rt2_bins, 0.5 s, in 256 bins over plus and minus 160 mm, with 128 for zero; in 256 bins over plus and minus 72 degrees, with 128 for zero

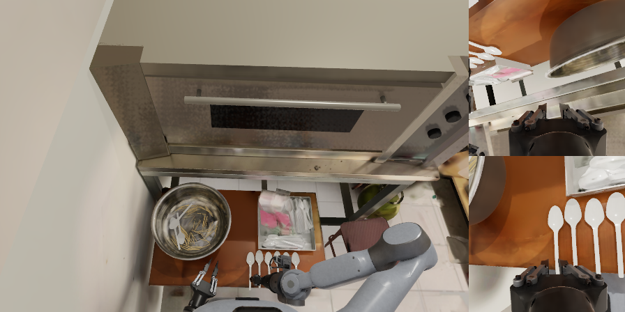R 212 -53 45, 16 38 -91, -3 -92 -39, 18. L 253 100 189, 92 -32 -22, 37 90 24, 24. Camera 59 50 1316, 50 -1 -87, 1 -100 2

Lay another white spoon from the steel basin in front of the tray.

0 128 113 191 117 143 129 203 128 128 128 128 128 128 185
